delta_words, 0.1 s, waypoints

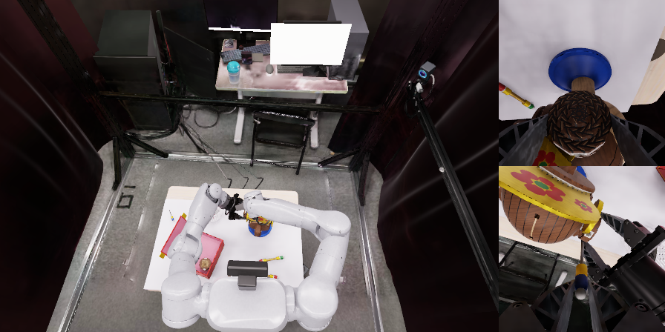R -15 1230 574, -14 89 42, -95 0 -32, 11. L -29 1356 577, 64 75 -12, 19 0 98, 58. Camera 1518, -1 84 54, 100 1 0

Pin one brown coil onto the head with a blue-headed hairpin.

R left 6 down 7 away 1 tipaway 0 close 11 L right 1 tipaway 0 close 2
